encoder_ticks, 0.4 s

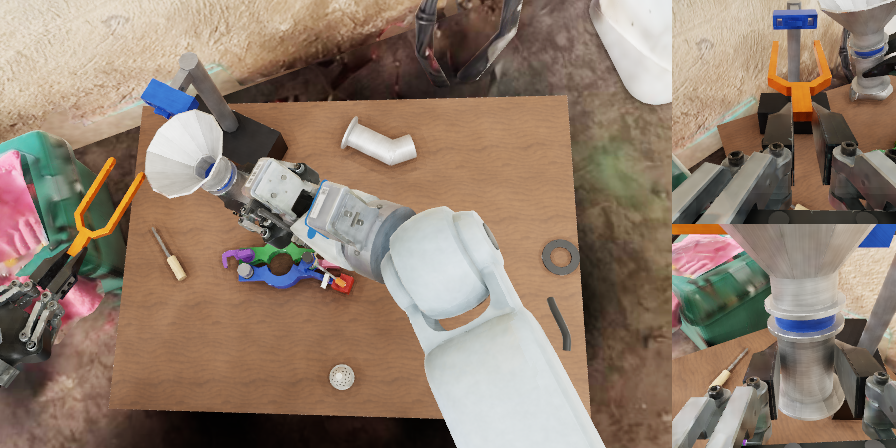R joints -74 62 12 108 1 -14 -42, 380 7 282, 41 79 -45, 90 -43 7, 34. L joints 51 -15 66 -122 -23 -34 -51, 287 159 328, 87 -43 -26, -44 -90 0, 12. Camera 147 -199 967, 26 11 -96, 3 -99 -11
1205,2753,2181,3278,2060,1891,1572,34,2632,1880,2794,661,1791,1658,1470,12

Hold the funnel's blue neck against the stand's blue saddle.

1228,2847,2151,3196,2084,1978,1599,20,2632,1880,2794,661,1791,1658,1470,0
